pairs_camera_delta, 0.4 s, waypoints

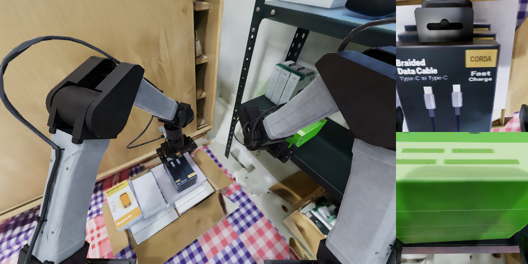R 304 34 589, 76 4 64, 50 60 -63, 98. L -80 105 660, 1 68 73, 86 -38 34, 97. Camera 863, 0 -70 -72

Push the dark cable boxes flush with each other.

R: position x=-22 y=-13 z=-8 rotation rx=+3.9 ry=-0.9 rz=+0.3 grip=+1 | L: position x=+22 y=+28 z=-52 rotation rx=+5.7 ry=-4.4 rz=+2.3 grip=+1
